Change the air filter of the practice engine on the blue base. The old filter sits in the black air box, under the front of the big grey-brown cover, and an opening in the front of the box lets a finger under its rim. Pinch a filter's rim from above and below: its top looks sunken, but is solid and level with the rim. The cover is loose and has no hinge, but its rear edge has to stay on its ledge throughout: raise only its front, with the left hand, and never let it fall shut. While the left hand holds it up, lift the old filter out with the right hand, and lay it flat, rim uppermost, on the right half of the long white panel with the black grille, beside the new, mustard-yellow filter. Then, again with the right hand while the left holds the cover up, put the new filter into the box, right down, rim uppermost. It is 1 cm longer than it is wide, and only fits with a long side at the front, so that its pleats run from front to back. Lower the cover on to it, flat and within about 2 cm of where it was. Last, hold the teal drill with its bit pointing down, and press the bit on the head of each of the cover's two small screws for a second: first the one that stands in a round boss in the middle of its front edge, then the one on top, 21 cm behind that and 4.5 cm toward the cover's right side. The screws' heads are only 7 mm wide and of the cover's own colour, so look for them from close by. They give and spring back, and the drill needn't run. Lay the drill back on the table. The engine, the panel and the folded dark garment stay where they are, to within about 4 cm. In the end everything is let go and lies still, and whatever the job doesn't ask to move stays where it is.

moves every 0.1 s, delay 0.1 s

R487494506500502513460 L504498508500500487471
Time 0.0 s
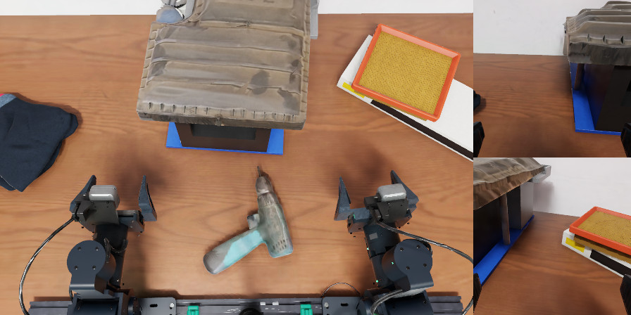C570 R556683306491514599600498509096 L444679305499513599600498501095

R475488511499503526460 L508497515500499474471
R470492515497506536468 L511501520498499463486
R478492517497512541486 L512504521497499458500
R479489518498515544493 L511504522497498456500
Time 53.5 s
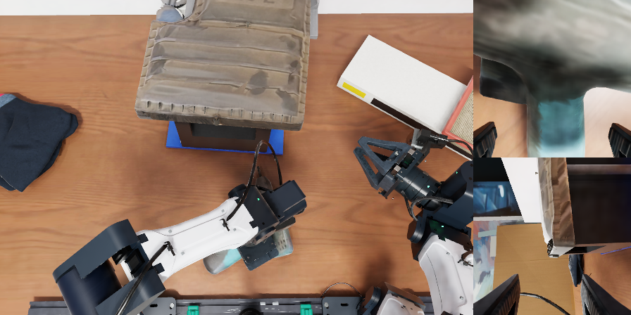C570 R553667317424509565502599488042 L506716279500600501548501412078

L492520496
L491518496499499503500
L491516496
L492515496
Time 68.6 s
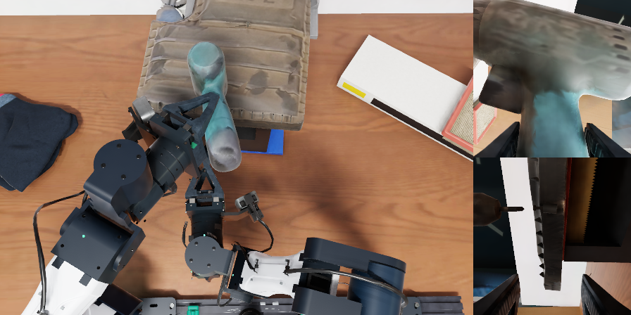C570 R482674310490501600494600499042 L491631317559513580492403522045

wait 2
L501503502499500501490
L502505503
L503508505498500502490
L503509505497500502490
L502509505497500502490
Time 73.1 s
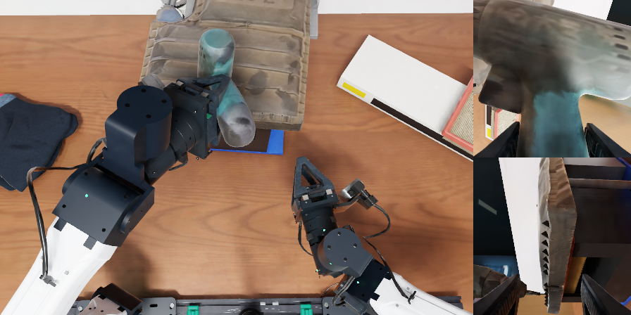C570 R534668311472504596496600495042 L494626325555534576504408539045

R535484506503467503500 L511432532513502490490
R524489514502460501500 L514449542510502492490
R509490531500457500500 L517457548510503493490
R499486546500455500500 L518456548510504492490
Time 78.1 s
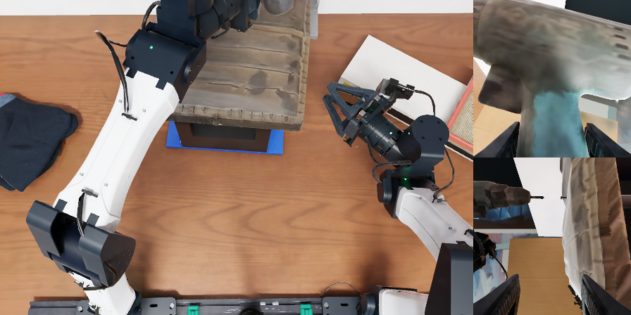C570 R538658335432501573495600494042 L508617371559520578496404528045

R495506457500540500500 L499513498
R486505471500543500500 L499516497
R477509493498544500500 L499518496
R477515507496546499500 L498517496
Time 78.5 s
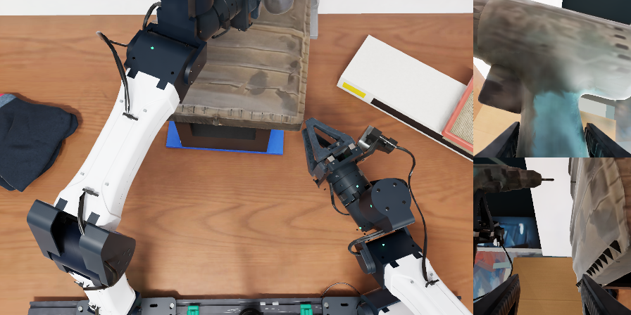C570 R524655320450497587492600499042 L508618372559520578496404528045

R470512514496546498500 L498514495
R467504516498544498500 L497511495
R470497514500542500500 L497511494
R469496512501539500500 L497510493
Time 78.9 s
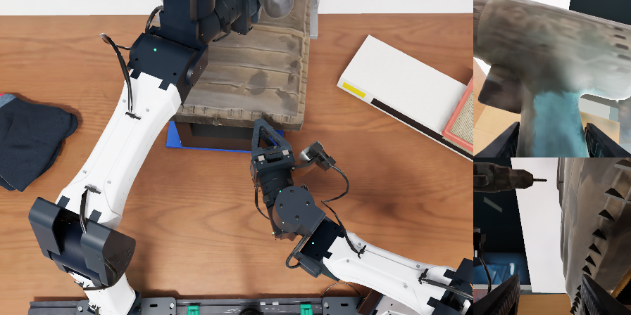C570 R502658326480502598494600497042 L509621372559520578496404528045

R488498506500530500500 L497509493
R507500501500520500500 L497506492
R519499498500513499500 L497502492
R514500499500508499500 L497501492
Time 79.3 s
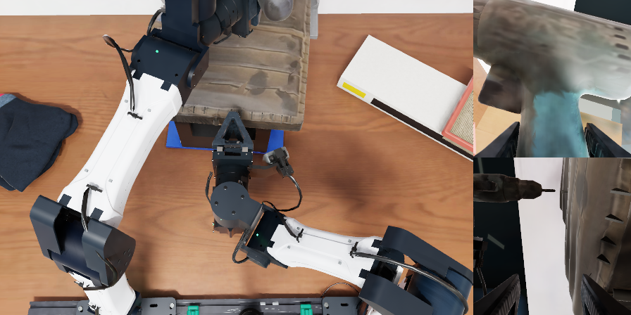C570 R497658328500501600494600499042 L509623372559521578496404529045

R509500499500506499500 L496501492
R507500500500504499500 L497501492
R505500500 L498498494
R502501500 L498495496
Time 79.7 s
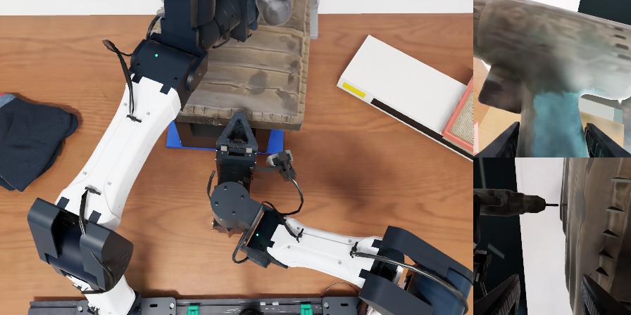C570 R499658328505500600493600500042 L508624371559522578497405530045

L499496498
L499498499
hold
L501504501
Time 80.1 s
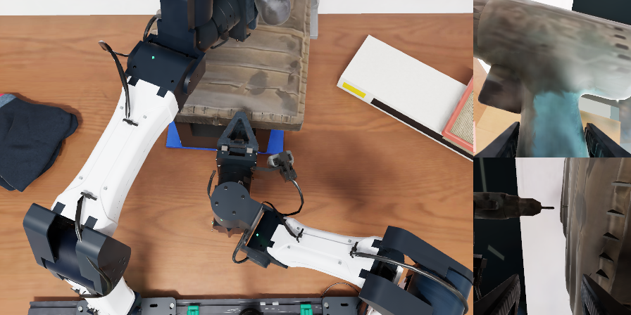C570 R499657328506500600494600500042 L508622370559521578496404528045

L500505502
L500504502
L501503502
L501503501
L500503502
L501503501
L501503501
L502503501
L505503501
L504503501
L502503502
L502503501
L502503501
L502503501
L503503501
L503503501
L503503501
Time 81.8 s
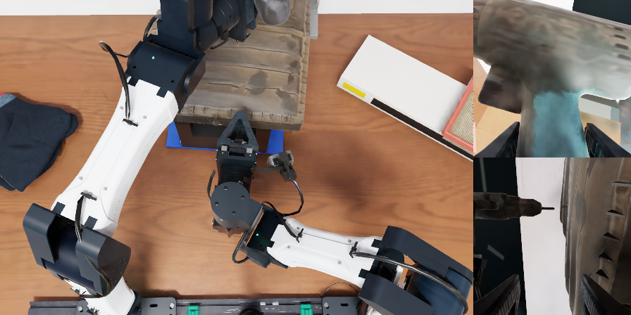C570 R499658328506500600494600500042 L508622370558521579496404528045

L503503501
L502503501
L502503501
L501503502
L501503502
L501503502
L501502502
L501506504
L502510505499501500490
L503513506498501501490
L502517507497500501490
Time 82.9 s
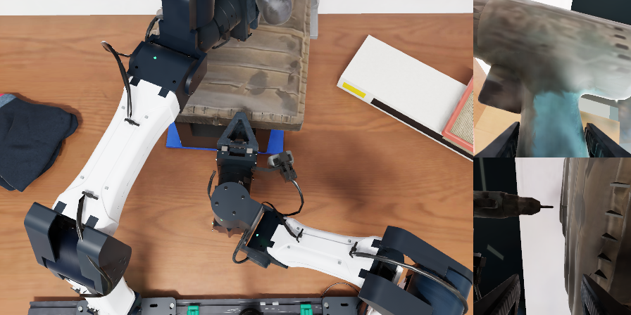C570 R499658327506500600494600500042 L508622371558520579495404528045

L502518507496500502490
L502518506496500502490
L502514505497500501490
L501513504497500501490
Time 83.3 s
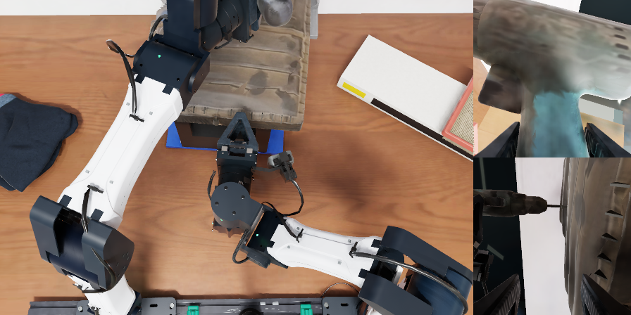C570 R499658327506500600494600500042 L509626372558523578496405530045

L501513504497500501490
L502515505497500501490
L501515505497500501490
L501514504497501501490
L501513504497501501490
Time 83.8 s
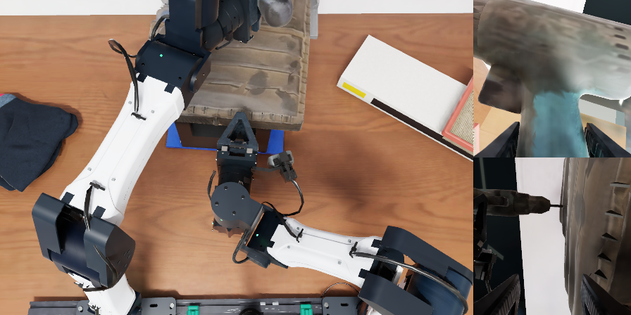C570 R499658327506500600494600500042 L509627373558523578497405531045

L501511503
L501511503
L501510503
L501509502
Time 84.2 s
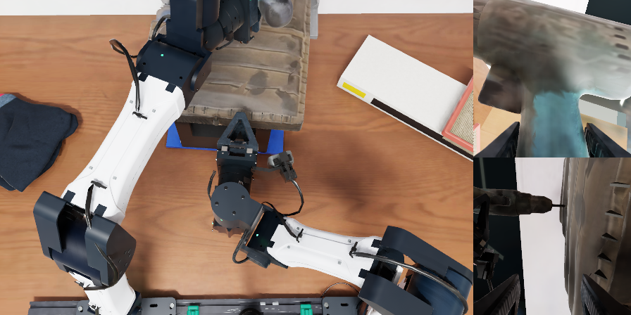C570 R499658327506500600494600500042 L509628373558524578497405532045

L500506501
L500506501
L501506501
L502506500
L502506500
L502506500
L501506501
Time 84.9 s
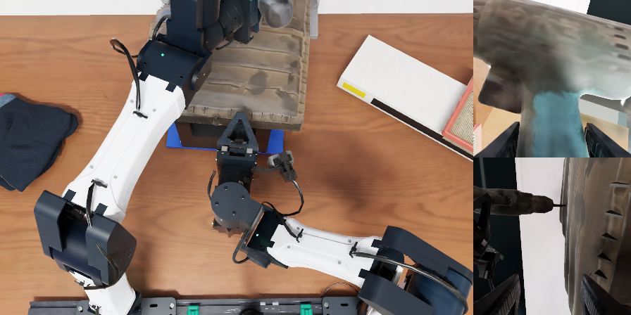C570 R499658327506500600494600500042 L509628373558524577497405532045

L501505501
L501505501
L501505501
L500505501
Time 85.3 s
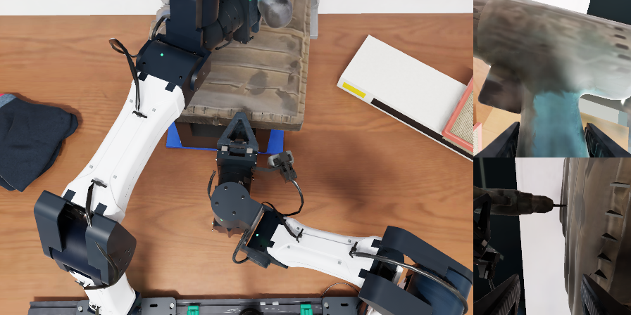C570 R499658327506500600494600500042 L509628373559524577497405532045

L500505502
L500505501
L500505501
L500504501
L500504501
L500504501
L500495501
L500485501
L500476501
L499467499
L498458497503499498490
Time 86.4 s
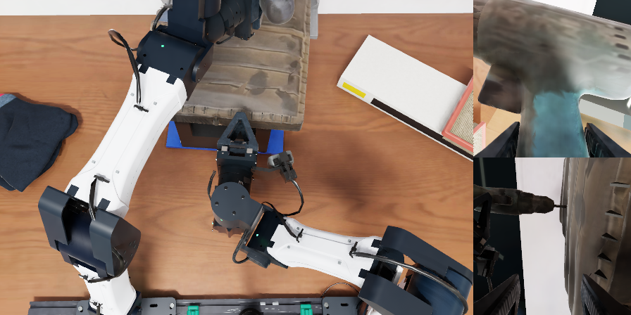C570 R499658327506500600494600500042 L510628375558530576500407537045

L497449495505499497490
L496440493507499496490
L495431490509499496490
L494433488511499495490
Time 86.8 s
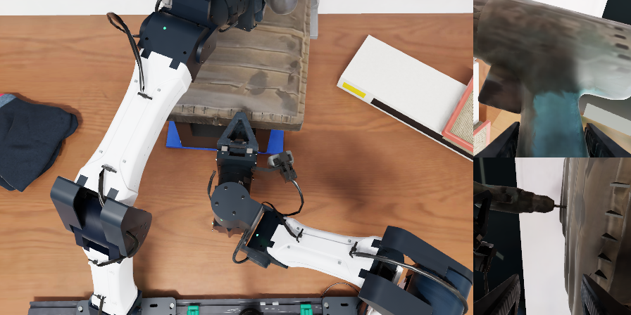C570 R499658327506500600494600500042 L511628377557537573503410544045

L494436487514499494490
L493440487514499494490
L493443487514499495490
L493443487514499495490
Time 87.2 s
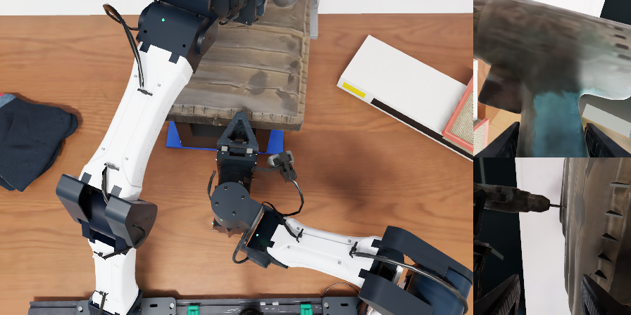C570 R499658327506500600494600500042 L511625377557537573502410544045

L493444487514499495490
L493448487513499496490
L493456487510499497490
L493467487507499498490
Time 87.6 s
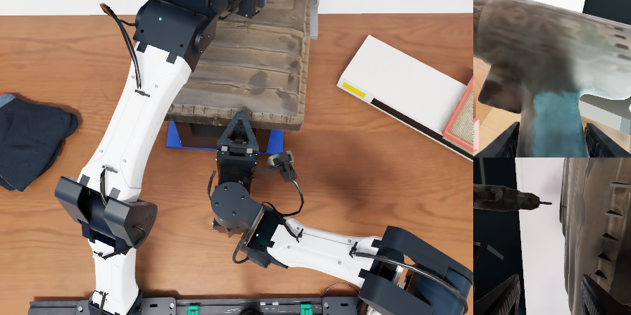C570 R499658327506500600494600500042 L511618377558530575499407538045

L494474488505499499490
L495481491504499499490
L497488494
L499497498
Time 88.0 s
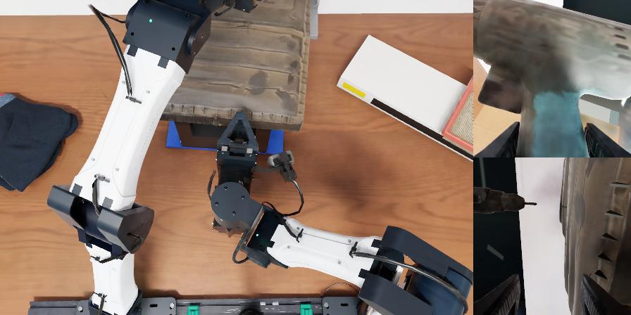C570 R499658327506500600494600500042 L510611374559525577497406533045

L501505501
L502509504
L502510504
L503510504
L503510504
L502510504
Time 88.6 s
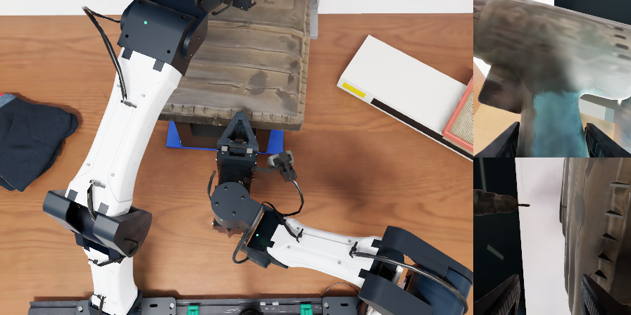C570 R499658327506500600494600500042 L509609373558524578497405531045

L502511504
L502510503
L502510504
R522503497499490500500 L494511481
R544507493498479499500 L487511458
R560502491498471501500 L480506436497500501490
R555495491499465504500 L476485425
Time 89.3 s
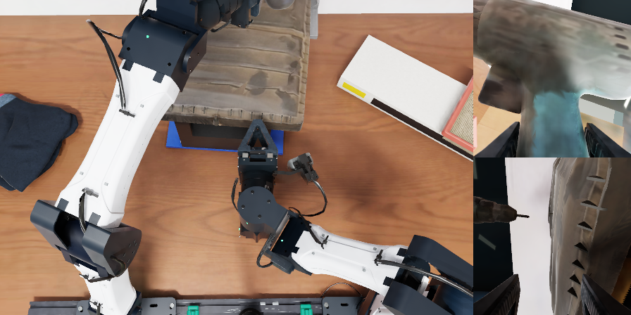C570 R515663326495505600498600495042 L507621365557533575501408539045

R545498488499460504500 L475466422507500496490
R538503485498456502500 L473464422508500496490
R532503481499452502500 L474474426506500497490
R529503477499449501500 L476490433
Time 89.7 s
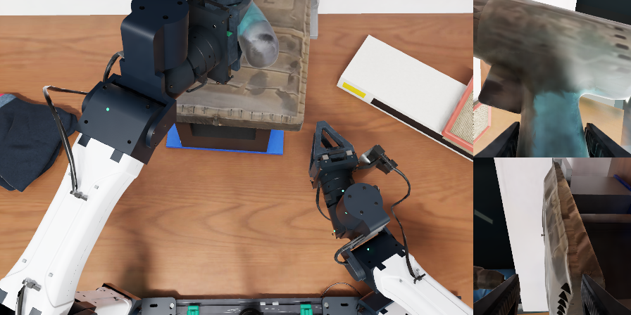C570 R539665326471508595496599490042 L499610338560524577498405531045

R534506473499446499500 L483509439500501505490
R541508468499443499500 L490523443499503511490
R526503469501451499500 L501535450503508520490
R511490472505459500500 L507540456507511527490
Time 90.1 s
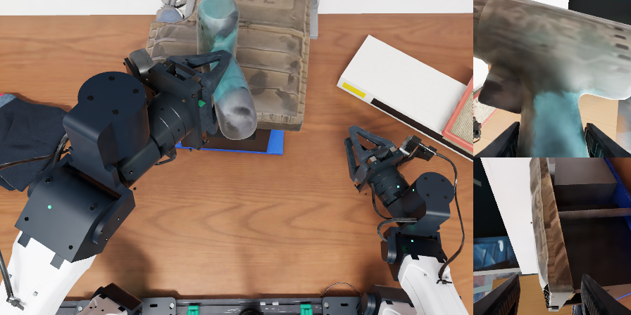C570 R554673324445517582497597477042 L495611314562526574506404528045

R496476477512468500500 L510546462510513531490
R486472484514477498500 L510552466512514533490
R490478491511487498500 L509557471514515533490
R496482497509493497500 L508560474514515534490
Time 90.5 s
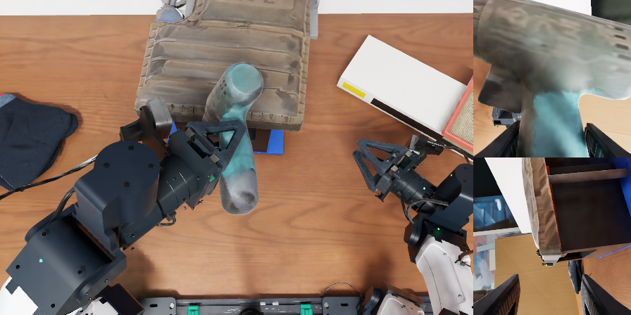C570 R553671317426512567499598481042 L499624297568535565537408511045

R500484500507496497500 L507564477515516534490
R501486502506498497500 L507566480515517533490
R502488502505499497500 L506569484516518532490
R501492501503500498500 L507568486517519531490
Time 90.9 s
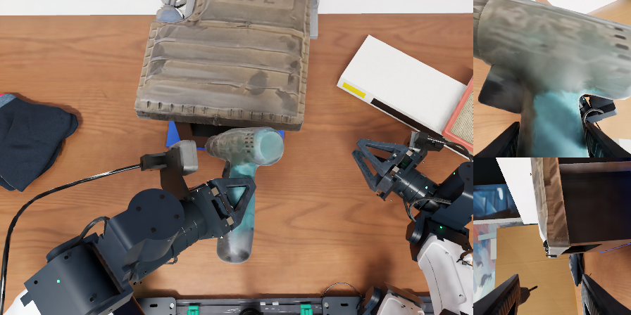C570 R553668317424510565501599486042 L502643287569546555562423487045

R501495501 L506569488517520530490
R501497501 L506570489517521529490
L504571493517522529490
L504572493517524528490
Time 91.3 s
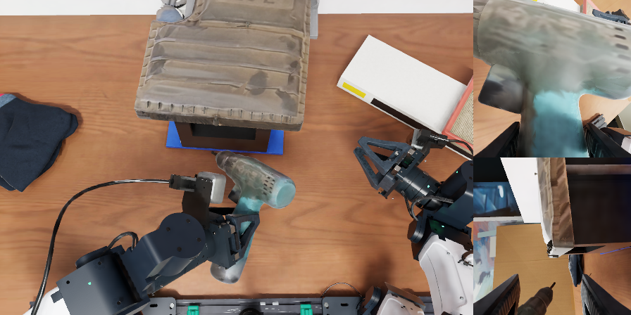C570 R553667317424510565502599487042 L504663281568555548573445460045

L503572495517526528490
L503572495516528527490
L503573497515529527490
L501575499514530527490
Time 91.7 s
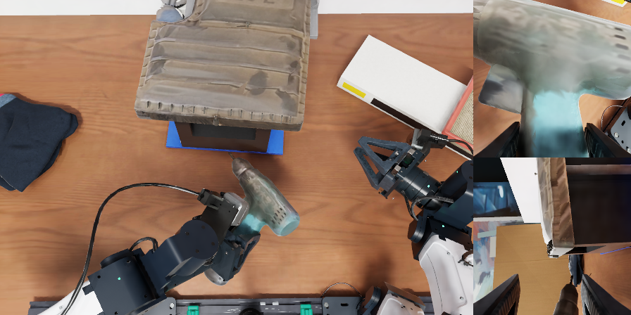C570 R553667317424510565502599487042 L507682279568561541567471432045

L498576501512528526490
L496576500511527524490
L495571498506520518490
L494567494501514513490
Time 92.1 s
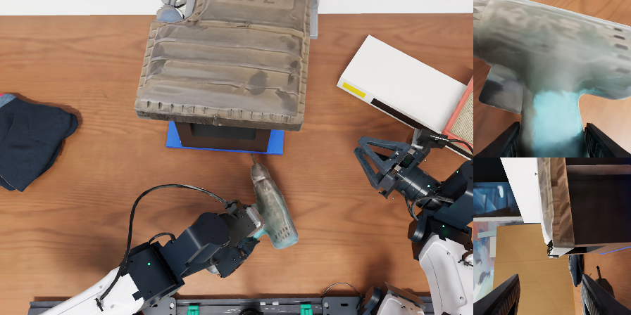C570 R553667317424510565502599487042 L508702281565567535551496414045

L492558493497507510490
L491551492494503509490
L491538492493501507490
L491528492493500506490
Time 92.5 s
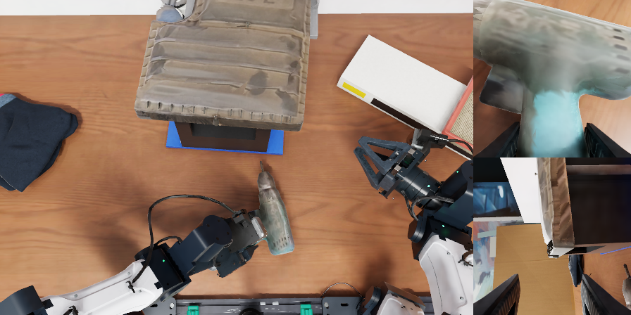C570 R553667317424510565502599487042 L508713280564569534546501411045

L491521493493500505490
L492519493493500505490
L492519493492500505490
L492519493492500505490
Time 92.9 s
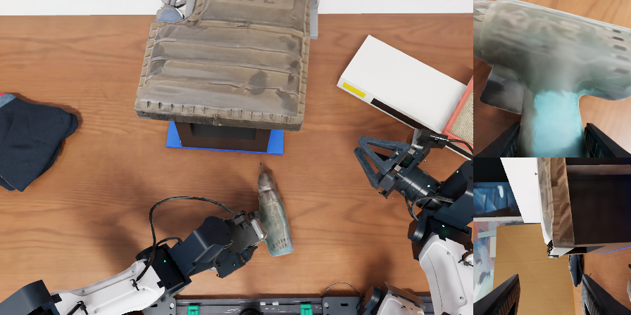C570 R553667317424510565502599487042 L508714280564569533545501411045

L493516494493500505490
L494512495495499503490
L497506496497499502490
L497506497497500502490
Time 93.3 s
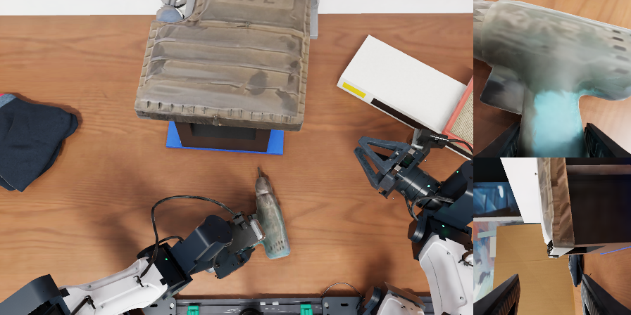C570 R553667317424510565502599487042 L507717280562572531545499411045

L497506497497500502490
L497505497497500501490
L497505497
L497505497
L497505497
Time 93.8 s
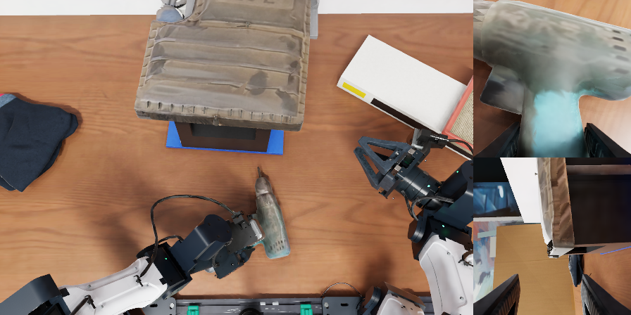C570 R553667317424510565502599487042 L507717280563572530545498411045

L498505497
L498505497
L498505497
L498505497
L498504497
L498504498
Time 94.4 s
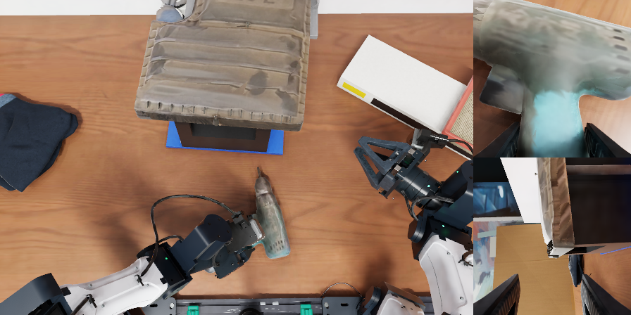C570 R553667317424510565502599487042 L507717279563572530545498411045

L498503498
L498502498
L498502498
L498502498
L498502498
L498502498
L498502499
L498502499
L498502498
L498501498
L498501498
L499501498
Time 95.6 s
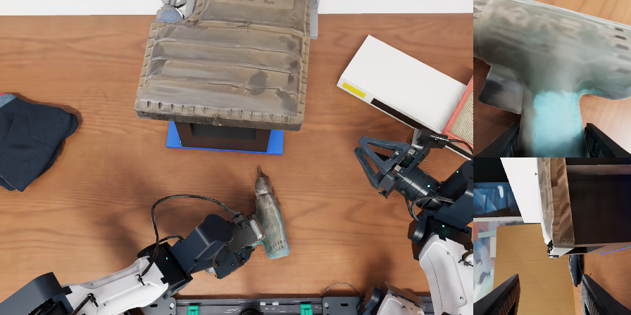C570 R553667317424510565502599487042 L506717279562573529546497411045

hold
hold
L499500500501499501527
L499500500501499501527
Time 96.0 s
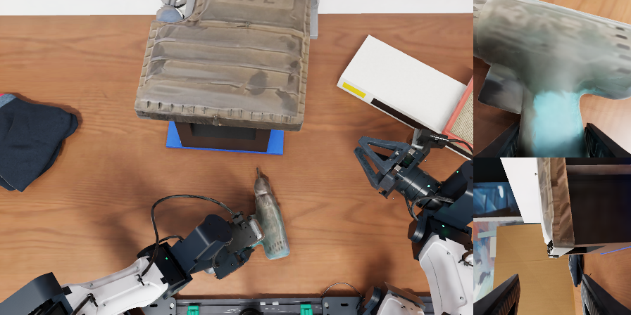C570 R553667317424510565502599487042 L506718279562573529546497411047

L499500502501499500522
L501497504
L501498504
L501498505
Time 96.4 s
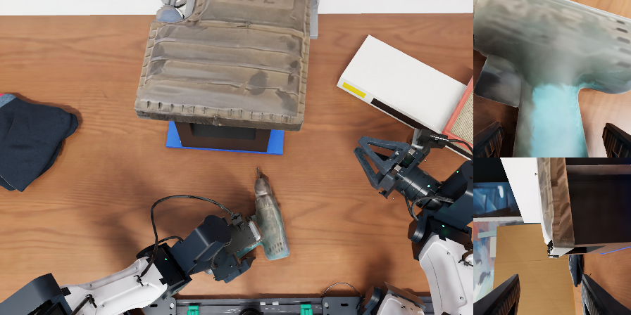C570 R553667317424510565502599487042 L506718278562573528545495411070

L497487503
L492478500
L496456502503499499500
L504438508504499497500
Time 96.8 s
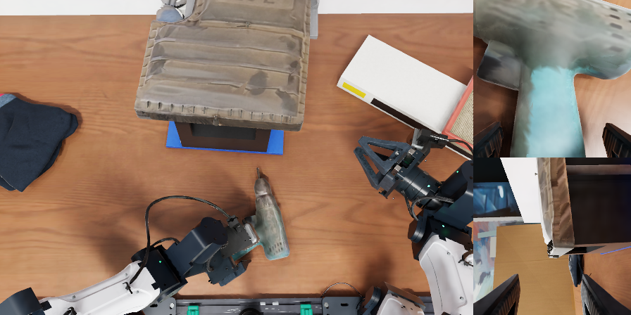C570 R553667317424510565502599487042 L502715275559577526546495411070

L510425512506500495500
L510422512506500495500
L507446510505500496500
L507468509504500497500
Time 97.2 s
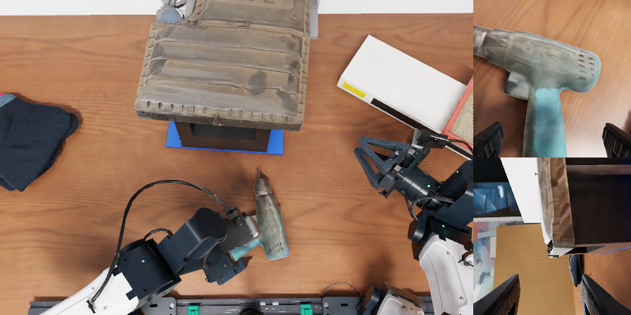C570 R553667317424510565502599487042 L504694277561574528546496411070

L503487506
L502492505
L503491505
L503491505
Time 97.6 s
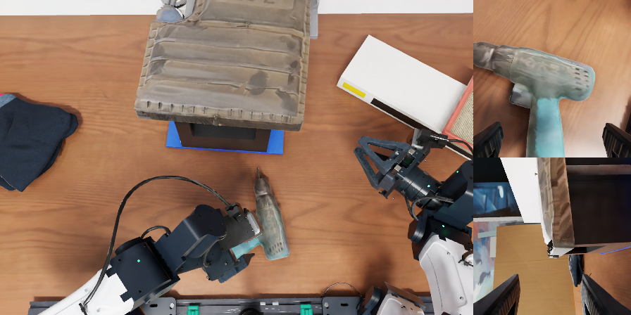C570 R553667317424510565502599487042 L504693277561574528546496411070

L502493505
L500496504
L499499502
hold
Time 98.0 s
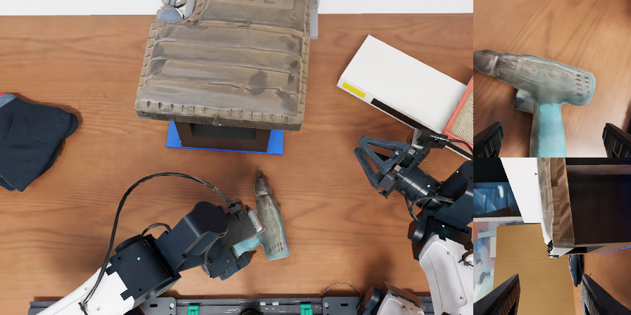C570 R553667317424510565502599487042 L504691278562573529545497411070

hold
hold
hold
hold
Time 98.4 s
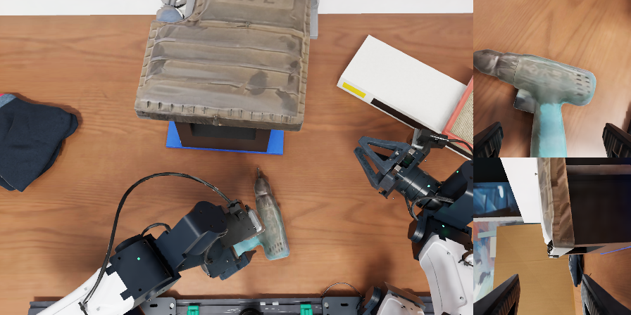C570 R553667317424510565502599487042 L504691278562573529545497411070

hold
hold
hold
hold
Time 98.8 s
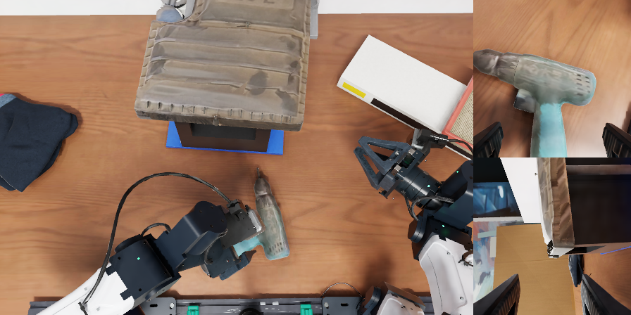C570 R553667317424510565502599487042 L504691278562573529545497411070

hold
hold
hold
hold
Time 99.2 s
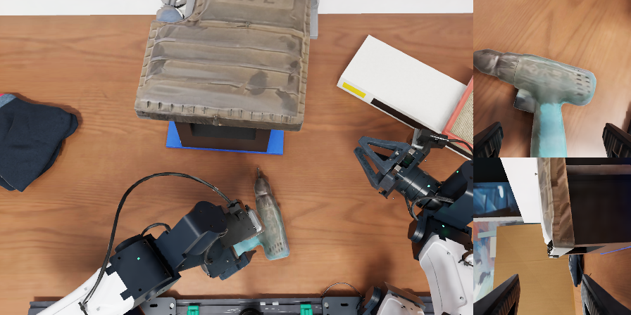C570 R553667317424510565502599487042 L504691278562573529545497411070

done
